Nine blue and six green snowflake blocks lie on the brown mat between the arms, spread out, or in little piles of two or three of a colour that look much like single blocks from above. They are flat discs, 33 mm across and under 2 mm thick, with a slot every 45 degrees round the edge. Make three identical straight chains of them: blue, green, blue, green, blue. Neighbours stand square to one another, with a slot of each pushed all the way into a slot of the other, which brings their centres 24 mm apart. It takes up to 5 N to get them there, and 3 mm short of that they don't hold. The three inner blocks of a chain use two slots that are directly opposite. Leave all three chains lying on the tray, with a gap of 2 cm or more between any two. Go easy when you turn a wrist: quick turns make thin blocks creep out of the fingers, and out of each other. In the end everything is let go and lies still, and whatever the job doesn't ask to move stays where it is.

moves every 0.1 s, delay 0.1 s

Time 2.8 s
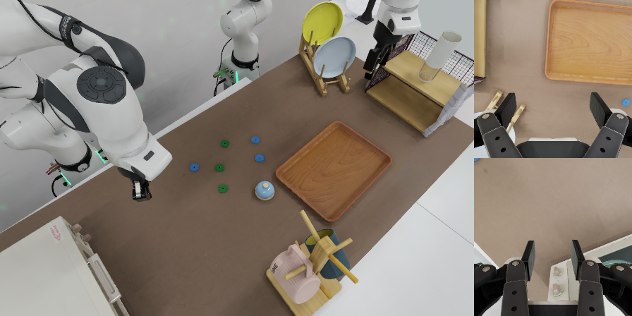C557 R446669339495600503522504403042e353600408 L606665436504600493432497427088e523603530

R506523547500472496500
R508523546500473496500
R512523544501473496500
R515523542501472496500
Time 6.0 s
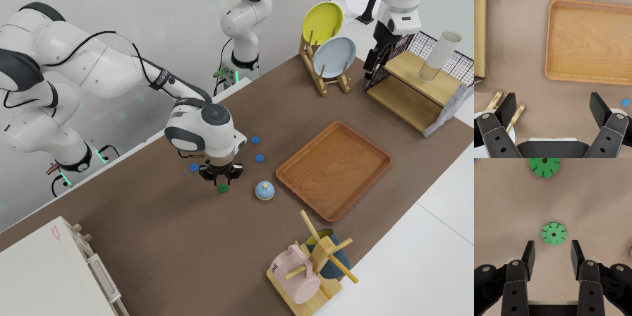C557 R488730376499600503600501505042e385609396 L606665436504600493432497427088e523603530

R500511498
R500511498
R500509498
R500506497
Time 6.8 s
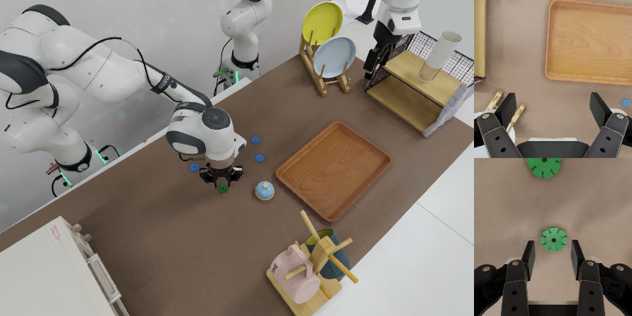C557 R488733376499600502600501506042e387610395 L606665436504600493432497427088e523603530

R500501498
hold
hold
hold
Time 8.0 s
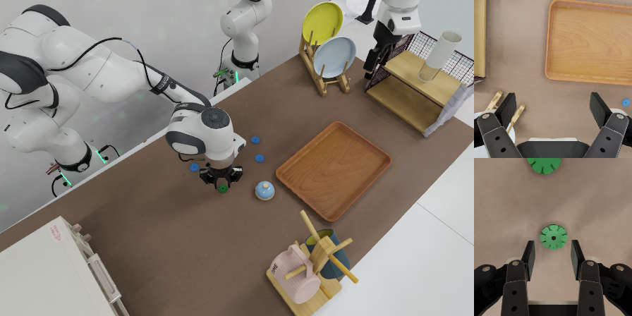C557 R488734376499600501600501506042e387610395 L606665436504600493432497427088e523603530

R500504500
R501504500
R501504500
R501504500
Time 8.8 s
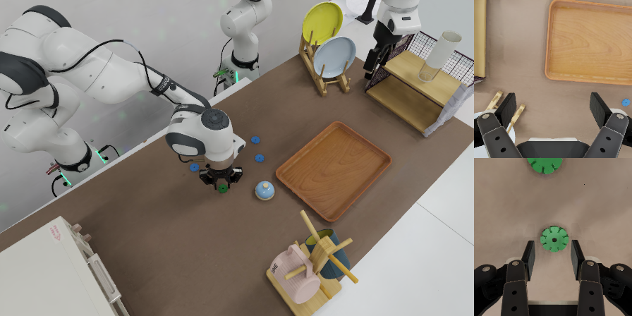C557 R488735376499600501600501506042e387610395 L606665436504600493432497427088e523603530

R501504500
R501504500
R501504500
R501504500
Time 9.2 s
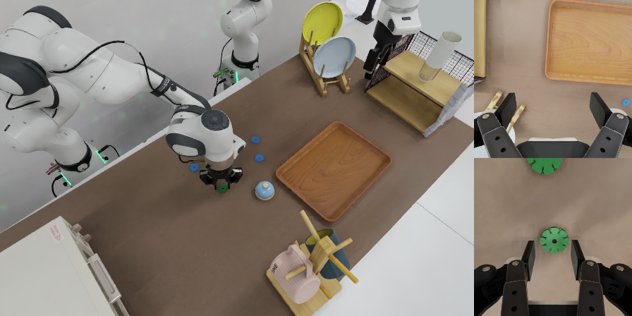C557 R488736376499600501600501506042e387610395 L606665436504600493432497427088e523603530

R501504500
R501504500
R501504500
R502504500
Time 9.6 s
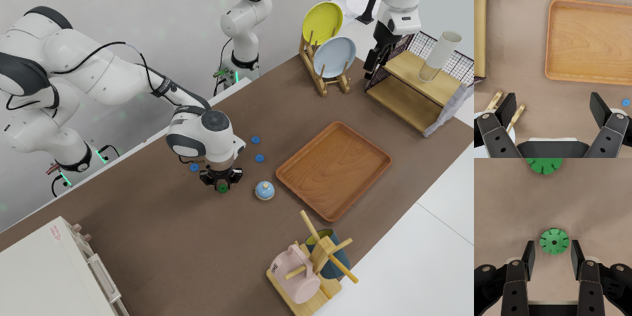C557 R488736376499600501600501506042e388610394 L606665436504600493432497427088e523603530

R502504500
R502504500
R501505500
R501504500
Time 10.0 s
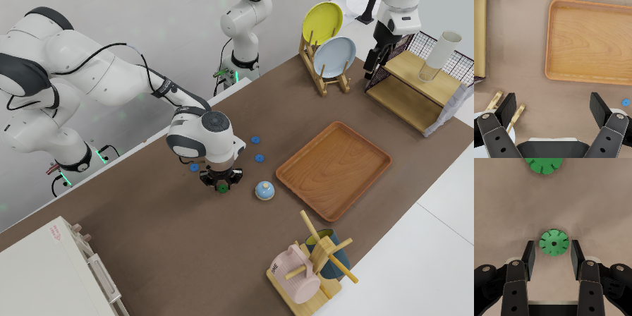C557 R488737376499600501600501506042e388611394 L606665436504600493432497427088e523603530

R501504500
R501504499
R501504499
R501504499
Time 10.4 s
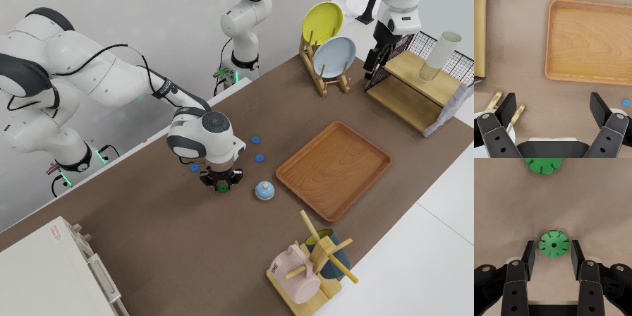C557 R488738376499600501600501506042e389611394 L606665436504600493432497427088e523603530

R501505500
R501505500
R501505500
R501504500
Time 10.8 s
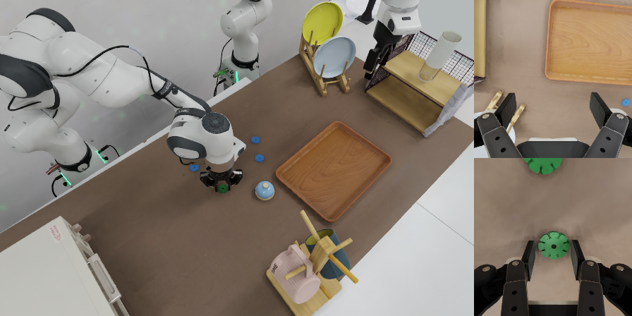C557 R488739376499600501600501506042e389611394 L606665436504600493432497427088e523603530

R501503499
R501502499
R501502499
R501502499
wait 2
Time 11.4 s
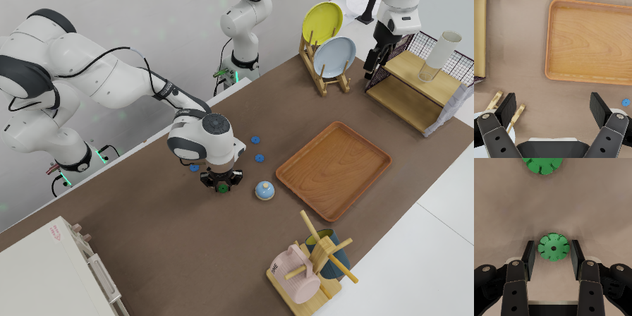C557 R488740376499600501600501506042e389611394 L606665436504600493432497427088e523603530

R501501499
R501502499
R501502499
R501502499
R501502499
R501502499
R501502499
R501502500
R501502500
R501502500
R501502500
R501502500
R501502500
R501502500
R501502500
R500500501
R500497502
R500497502
R500497502
R500497502
R500497502
R500497502
R500497502
R500497502
R500497502
R500498501
R500498501
R499498500
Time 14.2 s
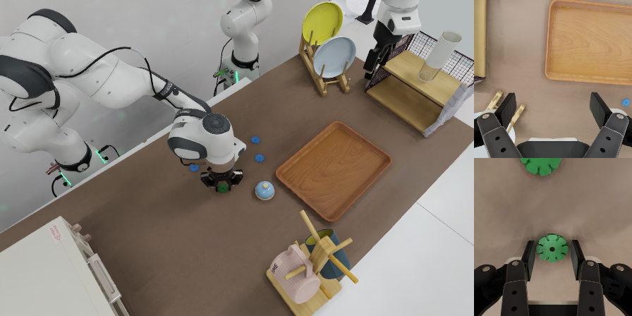C557 R489740376499600501600500507042e390611394 L606665436504600493432497427088e523603530

R499498500
R499498500
R499498500
hold
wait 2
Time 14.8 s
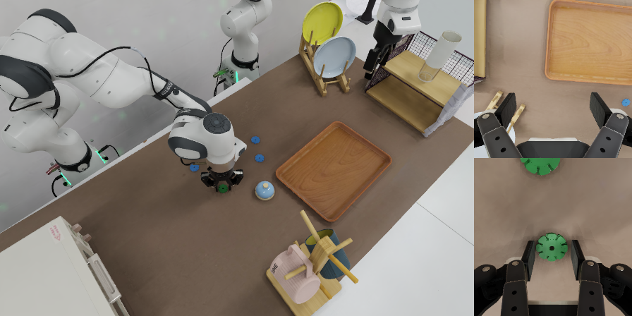C557 R489739376499600501600501506042e390611394 L606665436504600493432497427088e523603530

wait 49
R500500500500499500491
R500500500500499500491
R500500500500500500491
hold
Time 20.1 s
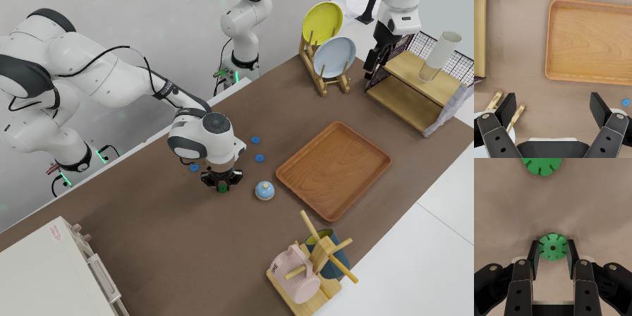C557 R488739376499600501600501506033e389611394 L606665436504600493432497427088e523603530

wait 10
R500498500500500500494
R500496500500500500494
R500496500500500500494
R500496500
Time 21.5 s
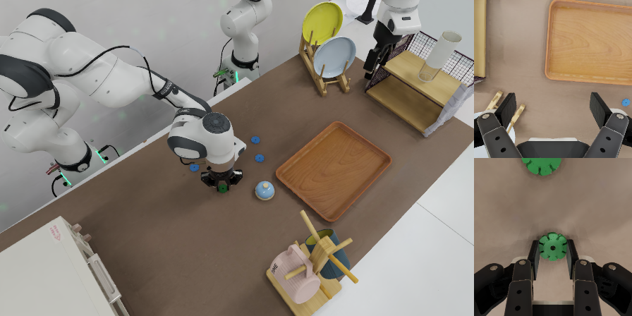C557 R488739376499600501600501506032e389611394 L606665436504600493432497427088e523603530

R500497500
hold
hold
hold
R499496501500500501468 L486506499500502500460
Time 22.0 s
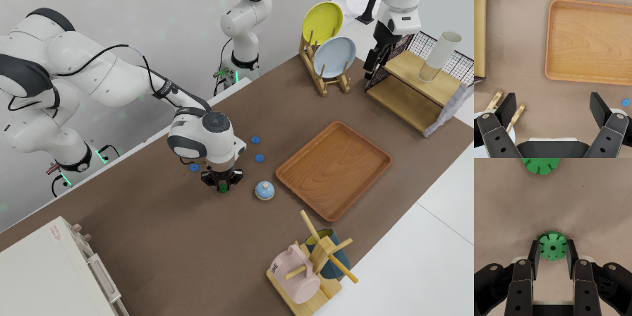C557 R489738376500600501600500506032e389611394 L606665436504600493432497427088e523603530

R499492501 L473512498501505500460
R500488500 L459517497501507500460
R501489500 L462515499500506499473
R501482499499499499490 L458514502500508499489
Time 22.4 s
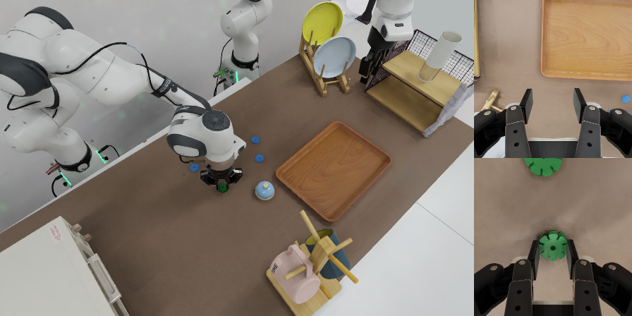C557 R488736376499600501600501506032e388610395 L601669434503600494429498429050e522603530

R502475499498498499490 L457514505500510498500
R501469499497497499490 L452515505500512498500
R501472499497498500490 L460513505499510498500
R501474499494496499490 L459514505499511499500
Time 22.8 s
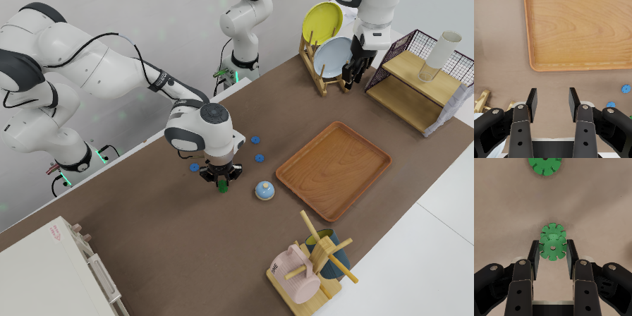C557 R488730376500600499600500507032e385608396 L589673433502600495423499436042e517602533

R502477497491495498490 L458515505500512499500
R502478496488493498490 L454517504500513499500
R500484495489494498490 L460514503499510499500
R499483496487494498490 L459514503499511499500
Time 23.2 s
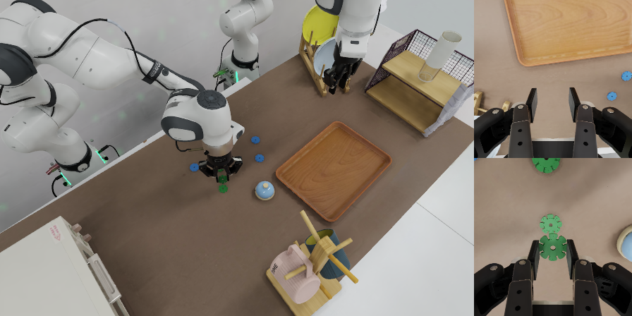C557 R489723376502600494599498512032e381606399 L578678433503600497417500445042e513601536

R498481495486494498490 L458514504499512500500
R499478495485494497490 L454516503499513500500
R500481496487496497490 L460513503499510500500
R500480495487496497490 L458514503498511500500
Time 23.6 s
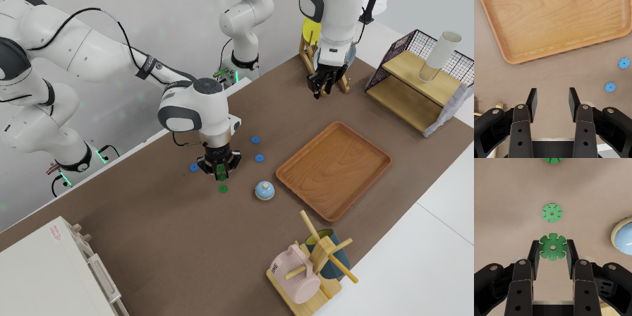C557 R488717376505599484598498519032e377605401 L568683432503600498411502454042e510601538

R500479494486495497490 L457514503498511501500
R500477493485494497490 L452516503498513501500
R500481494487495498490 L460512503498510501500
R499479494487495498490 L459513503498510501500
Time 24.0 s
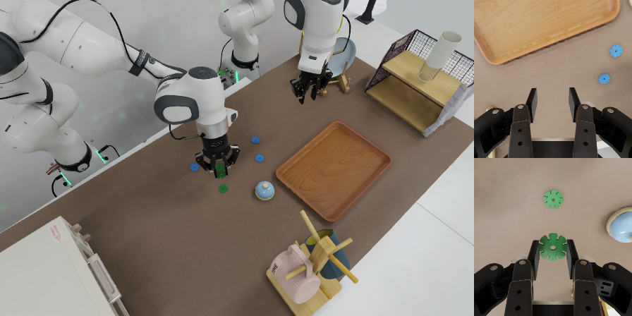C557 R488712375508596474597499525032e373603403 L556688431503600499407502464042e507601540

R499477493486495497490 L458514503498511501500
R499474492485494497490 L454517502499512501500
R499478494487495497490 L461513503499510501500
R499477494487495497490 L461516503499510501500
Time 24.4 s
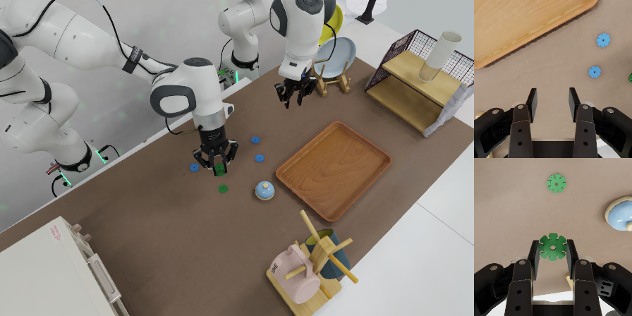C557 R488706373511593465595500531032e370602405 L545693430502600500403502474042e506601541

R499475492486495497490 L461518502498511501500
R499473491485494497490 L458522502498512501500
R499477493487495498490 L464518503498510501500
R499476493487495498490 L466523503499510501500
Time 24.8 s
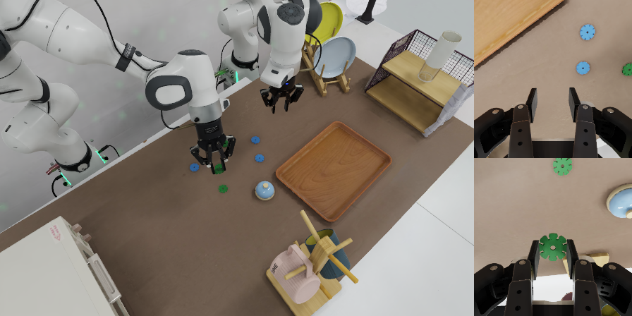C557 R487700371514589456593503537032e366601407 L535699430502600500401502485042e505601541

R499474492487495497490 L468527502499510502500
R499472490485494497490 L466533501499512502500
R500476492487495497490 L472529500499509502500
R499475492487494497490 L476534499499510503500
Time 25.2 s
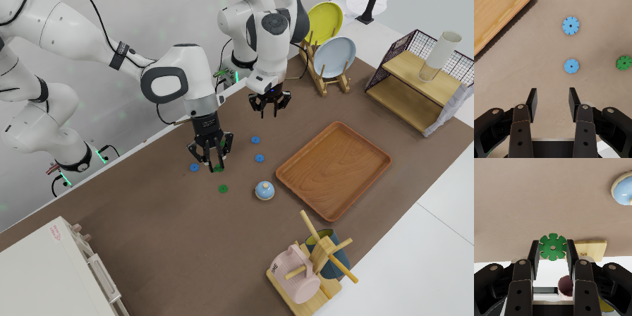C557 R486694369517584448591507541032e362601409 L526706430503600500400503495042e504601541

R499473491487494497490 L480539498500511503500
R499470489485493497490 L481545498500512503500
R499474491487494497490 L484538499500510503500
R498469488485493498490 L488541499500509502500
